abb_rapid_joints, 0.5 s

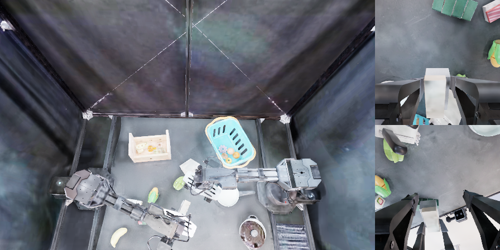R joints 2 8 -5 5 85 122, -39 -53 197, -9 3 -100, -51 -86 2, 62. L joints -22 21 -16 12 84 90, -126 19 166, 20 -9 -98, 41 91 0, 33. Camera -172 5 1142, 43 -1 -90, 2 -100 2
T_ROB_R: MoveAbsJ [1.6,7.5,-5.4,4.5,84.6,122.3], vmax, fine, tool0;
T_ROB_R: g_MoveTo 62.4;
T_ROB_L: MoveAbsJ [-21.7,21.0,-16.0,11.9,84.2,90.3], vmax, fine, tool0;
T_ROB_L: g_MoveTo 33.1;

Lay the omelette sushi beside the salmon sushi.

T_ROB_R: MoveAbsJ [1.6,-5.5,10.0,4.5,82.3,121.7], vmax, fine, tool0;
T_ROB_R: g_MoveTo 63.8;
T_ROB_L: MoveAbsJ [-28.2,9.2,4.0,10.5,73.6,101.4], vmax, fine, tool0;
T_ROB_L: g_MoveTo 0.0;
